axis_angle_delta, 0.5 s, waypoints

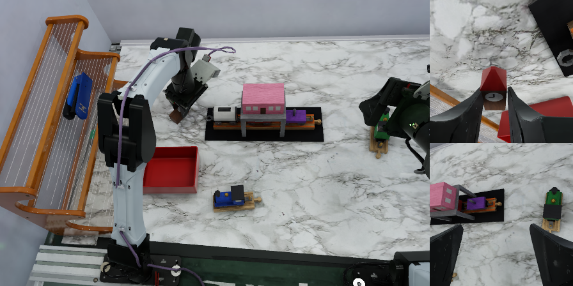R 318 -242 233, 89 20 -40, 4 -93 -36, 85. L 439 246 60, 15 6 -99, -59 -80 -14, 28. Camera -128 5 865, 49 14 -86, 8 -99 -12

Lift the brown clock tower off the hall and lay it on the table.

right position: 0.0 0.0 0.0
left position: -3.6 0.8 -4.1; rotation: -0.27 0.94 -0.18 11.1; gripper: 0.0
